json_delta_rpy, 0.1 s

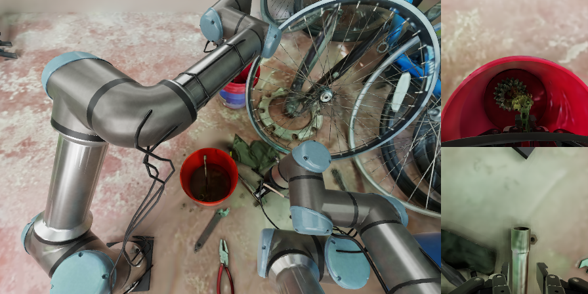R 214 -164 68, -1 17 -99, -58 80 14, 38. L 716 -110 170, 6 -6 -100, 100 0 6, 10. Camera 63 11 743, 44 -6 -89, -6 -100 3

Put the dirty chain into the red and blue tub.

{"left": {"position": {"x": 0.2, "y": 0.3, "z": -2.8}, "grip": 0.00}}
